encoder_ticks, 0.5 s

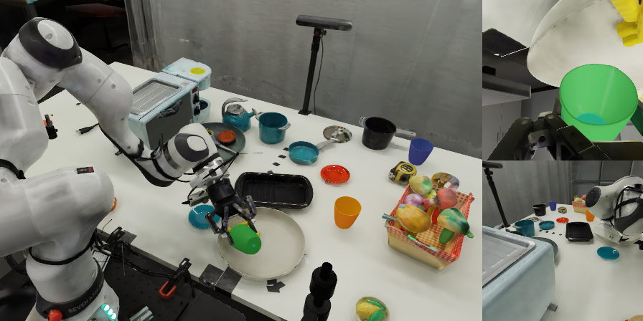R joints 59 59 -54 -135 0 138 127, 361 -197 78, -40 -74 -55, 87 -49 2, 67. Camera -200 -504 891, 67 37 -64, 49 -87 0
2718,2717,1434,513,2052,3620,3494,67

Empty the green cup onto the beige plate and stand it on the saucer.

2677,2685,1463,546,2072,3628,3470,27
